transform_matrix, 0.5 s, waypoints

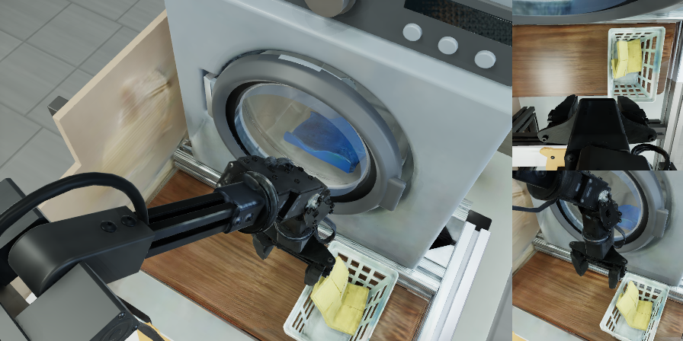R 220 -51 162, 3 0 -100, -2 -100 0, 50. Camera -6 -139 715, 47 28 -84, 51 -86 0
matrix: 0.999 -0.022 0.033 0.220 -0.022 -1.000 -0.003 -0.051 0.033 0.002 -0.999 0.162; gripper: 0.050

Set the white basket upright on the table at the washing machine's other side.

matrix: 1.000 -0.015 0.023 0.217 -0.015 -1.000 -0.003 -0.046 0.023 0.003 -1.000 0.164; gripper: 0.051
